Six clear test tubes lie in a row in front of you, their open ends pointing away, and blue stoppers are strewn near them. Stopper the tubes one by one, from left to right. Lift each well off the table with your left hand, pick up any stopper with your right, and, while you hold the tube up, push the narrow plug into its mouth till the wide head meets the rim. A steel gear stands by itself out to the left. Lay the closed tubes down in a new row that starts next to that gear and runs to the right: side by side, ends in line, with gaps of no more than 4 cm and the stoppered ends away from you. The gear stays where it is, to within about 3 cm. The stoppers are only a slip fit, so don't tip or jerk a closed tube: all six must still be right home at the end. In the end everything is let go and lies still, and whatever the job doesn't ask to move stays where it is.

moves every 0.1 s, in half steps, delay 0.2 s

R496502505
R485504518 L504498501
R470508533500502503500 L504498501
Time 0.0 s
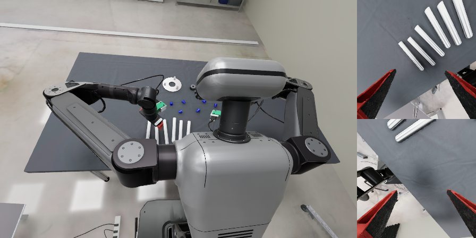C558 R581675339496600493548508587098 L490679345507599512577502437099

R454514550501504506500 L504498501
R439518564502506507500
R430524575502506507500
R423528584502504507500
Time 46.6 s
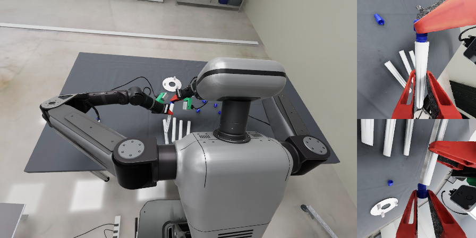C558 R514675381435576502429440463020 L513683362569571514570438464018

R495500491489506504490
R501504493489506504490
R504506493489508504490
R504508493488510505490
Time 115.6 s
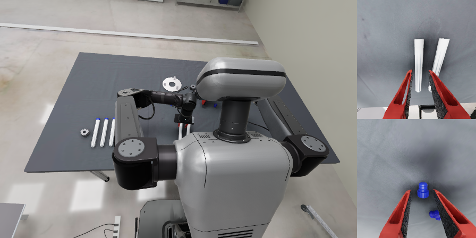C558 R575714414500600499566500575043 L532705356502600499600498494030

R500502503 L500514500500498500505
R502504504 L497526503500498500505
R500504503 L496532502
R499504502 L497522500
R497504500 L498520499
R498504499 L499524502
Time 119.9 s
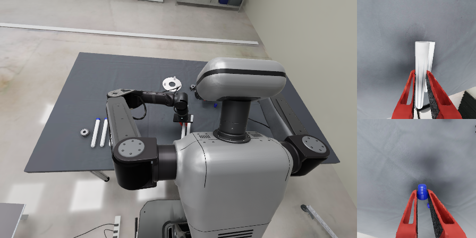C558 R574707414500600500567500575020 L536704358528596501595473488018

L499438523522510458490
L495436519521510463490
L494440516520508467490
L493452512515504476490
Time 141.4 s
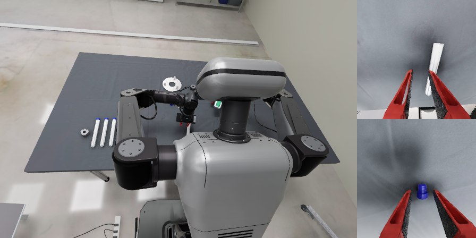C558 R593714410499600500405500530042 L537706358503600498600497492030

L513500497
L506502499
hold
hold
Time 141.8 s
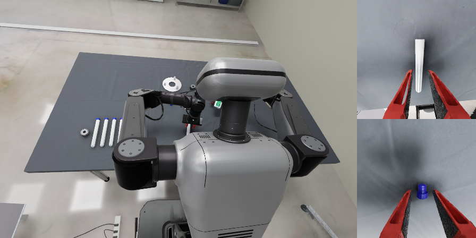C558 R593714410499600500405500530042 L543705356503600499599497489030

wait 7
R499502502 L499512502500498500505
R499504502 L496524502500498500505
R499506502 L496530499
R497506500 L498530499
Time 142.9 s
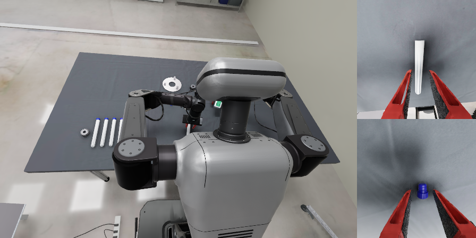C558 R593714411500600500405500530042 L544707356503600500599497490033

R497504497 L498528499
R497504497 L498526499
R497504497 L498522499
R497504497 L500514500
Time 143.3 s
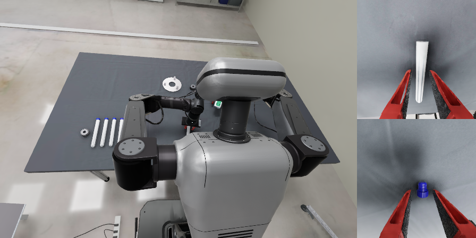C558 R594714412500600500405500531042 L543712356503600500600497491035

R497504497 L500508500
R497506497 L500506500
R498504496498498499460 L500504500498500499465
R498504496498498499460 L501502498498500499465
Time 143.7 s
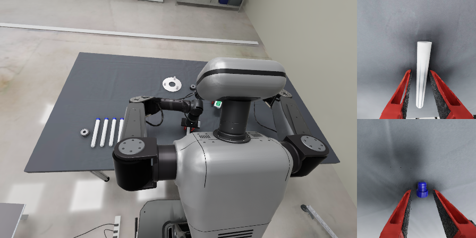C558 R593714412499600500405499530042 L543715356502600500600498491035

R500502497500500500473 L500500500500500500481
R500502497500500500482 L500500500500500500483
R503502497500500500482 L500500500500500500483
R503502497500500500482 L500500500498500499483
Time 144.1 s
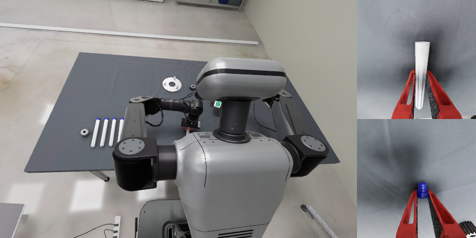C558 R593715412500600500405499530019 L543715356503600500600497491019

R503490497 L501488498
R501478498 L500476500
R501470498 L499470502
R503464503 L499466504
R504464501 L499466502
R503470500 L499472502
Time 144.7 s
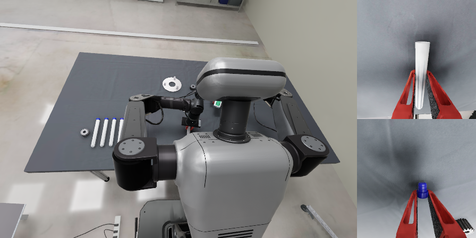C558 R592712411499600500404499528019 L543712356503600499600497491019

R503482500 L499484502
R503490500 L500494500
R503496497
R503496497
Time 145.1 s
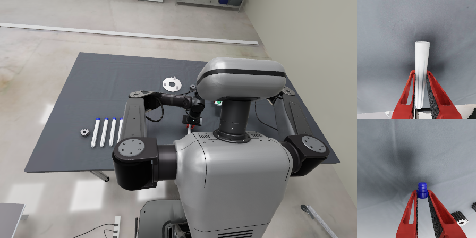C558 R592708412499600501404499529019 L544708357504600499600496491019

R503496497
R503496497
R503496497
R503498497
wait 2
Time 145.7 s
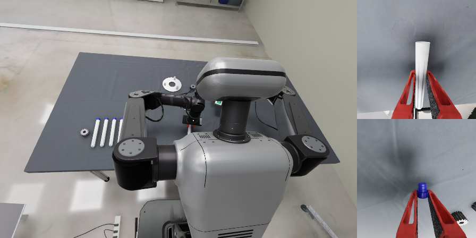C558 R592707411499600501404499529019 L544708357504600499600496491019

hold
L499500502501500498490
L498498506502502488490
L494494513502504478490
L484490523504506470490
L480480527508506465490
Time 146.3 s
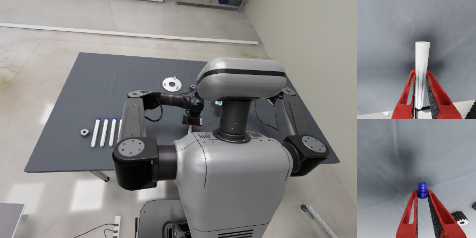C558 R592707411499600500404499529019 L545707356509600499599491490019

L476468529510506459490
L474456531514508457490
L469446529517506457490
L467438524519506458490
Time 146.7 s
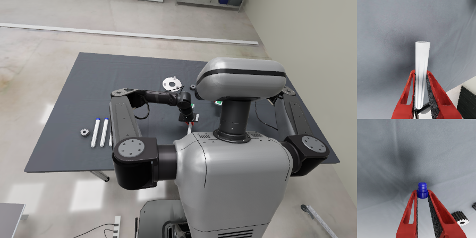C558 R592707411499600500404499529019 L544701360537593502591464482018

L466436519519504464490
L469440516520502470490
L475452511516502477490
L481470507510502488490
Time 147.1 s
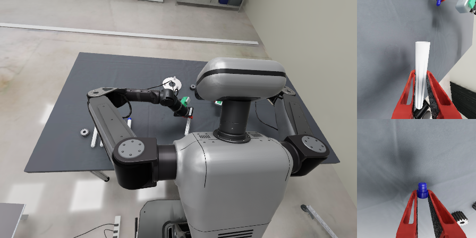C558 R592707411499600500404499529019 L541688363563577510576442471018

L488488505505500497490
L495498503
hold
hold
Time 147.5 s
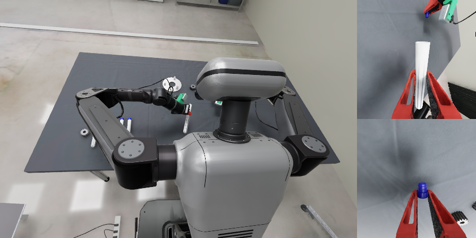C558 R592707411499600500404499529019 L538683364569571514571438467018

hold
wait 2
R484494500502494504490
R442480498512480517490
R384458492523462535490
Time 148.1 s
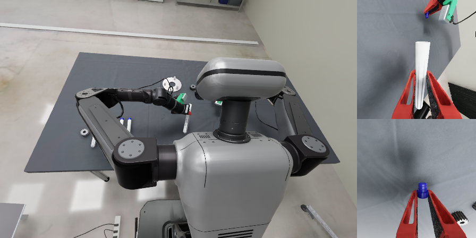C558 R592707411499600500404499529019 L538683364569571514571438467018

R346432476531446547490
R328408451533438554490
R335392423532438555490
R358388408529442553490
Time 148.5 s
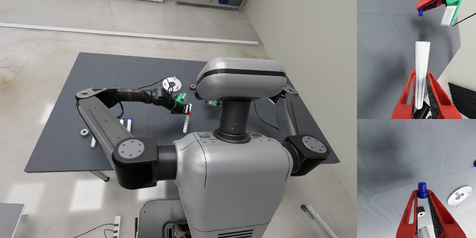C558 R567697407471595511404471499019 L538683364569571514571438467018

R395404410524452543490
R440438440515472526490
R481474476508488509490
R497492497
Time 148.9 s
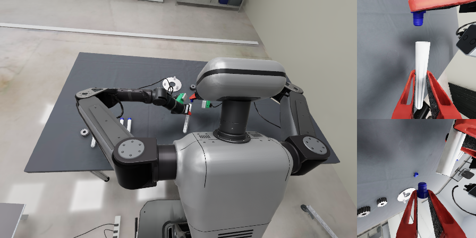C558 R541677389437577509427445460019 L538683364569571514571438467018

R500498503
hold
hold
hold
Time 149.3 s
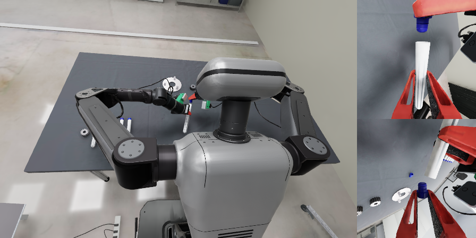C558 R540676387435576509429444457019 L538683364569571514571438467018

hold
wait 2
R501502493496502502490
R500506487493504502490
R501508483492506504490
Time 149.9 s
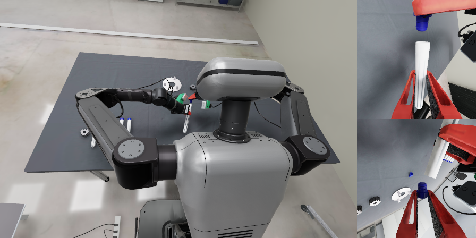C558 R540675388435575509430444456019 L538683364569571514571438467018

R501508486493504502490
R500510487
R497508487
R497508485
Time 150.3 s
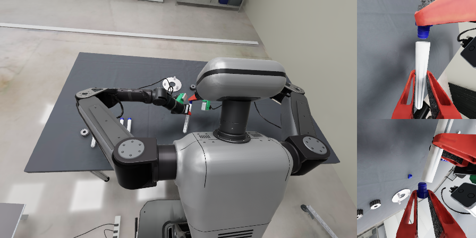C558 R540676385434574508430442460019 L538683364569571514571438467018

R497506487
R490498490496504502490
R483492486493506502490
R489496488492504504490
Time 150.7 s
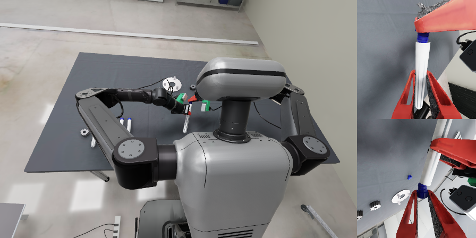C558 R539676384433574509429441461019 L538683364569571514571438467018

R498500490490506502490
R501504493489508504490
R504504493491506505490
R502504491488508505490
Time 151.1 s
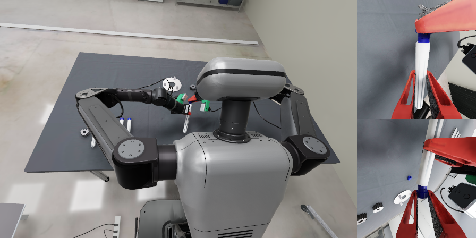C558 R539675383433573509428438467019 L538683364569571514571438467018

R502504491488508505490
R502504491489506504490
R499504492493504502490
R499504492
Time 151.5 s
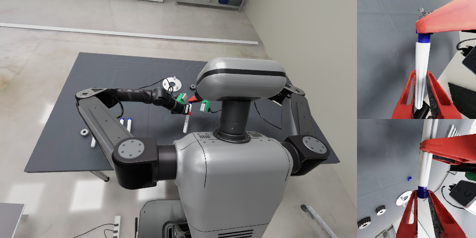C558 R539676383431572508429435474019 L538683364569571514571438467018

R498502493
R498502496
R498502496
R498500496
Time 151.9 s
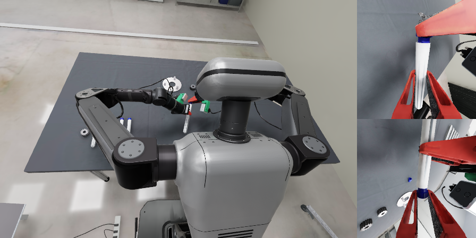C558 R539676382431572508429434476019 L538683364569571514571438466018

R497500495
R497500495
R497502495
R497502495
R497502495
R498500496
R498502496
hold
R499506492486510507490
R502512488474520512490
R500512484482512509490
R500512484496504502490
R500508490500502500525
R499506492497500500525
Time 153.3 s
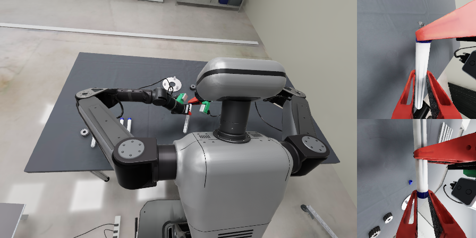C558 R540677381427568507431428489019 L538683364569571514571438467019

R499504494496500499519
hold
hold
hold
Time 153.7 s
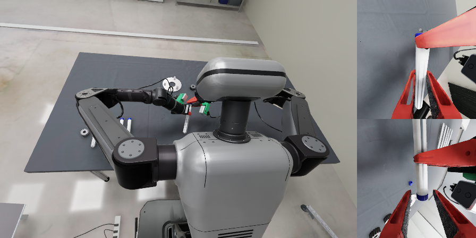C558 R539678380427568507432428490043 L538683364569571514571438467019

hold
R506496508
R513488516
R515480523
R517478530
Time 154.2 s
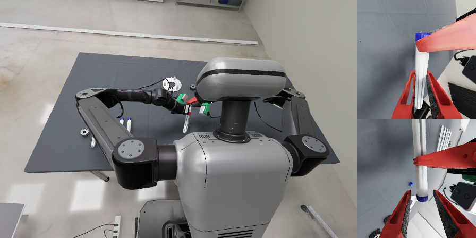C558 R539678379427568505432428490043 L538683364569571514571438467019

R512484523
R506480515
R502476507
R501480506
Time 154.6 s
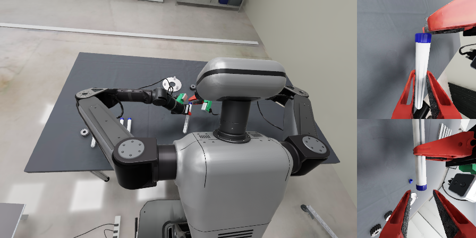C558 R542675382427569505431428490043 L538683364569571514571438467019

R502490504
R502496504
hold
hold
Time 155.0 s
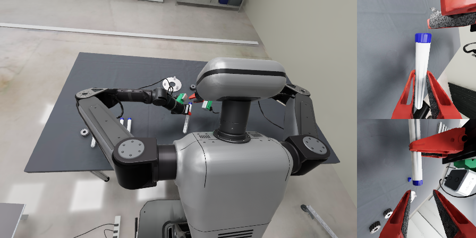C558 R542672383427568506431428490043 L538683364569571514571438467019

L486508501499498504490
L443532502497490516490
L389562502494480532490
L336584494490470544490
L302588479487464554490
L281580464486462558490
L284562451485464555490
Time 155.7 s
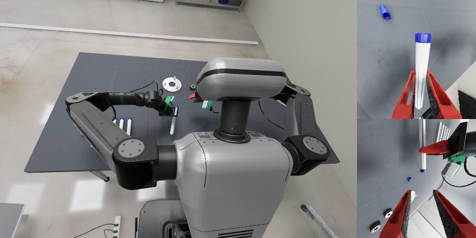C558 R542672383427568506431428490043 L515695364547586520588457480019

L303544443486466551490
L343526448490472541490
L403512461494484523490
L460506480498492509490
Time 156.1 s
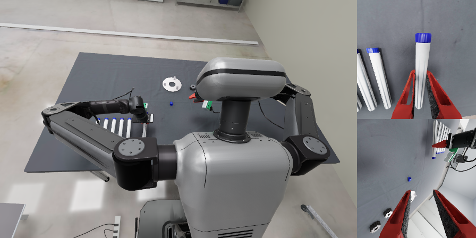C558 R542672383427568506431428490043 L475706356507598518600493504019

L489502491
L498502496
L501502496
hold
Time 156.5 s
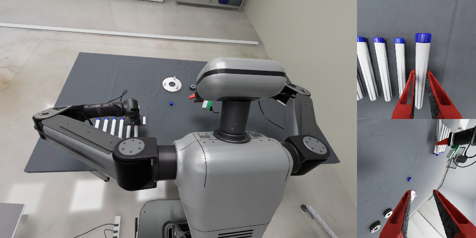C558 R542672383427568506431428490043 L466707353499599517600500510019

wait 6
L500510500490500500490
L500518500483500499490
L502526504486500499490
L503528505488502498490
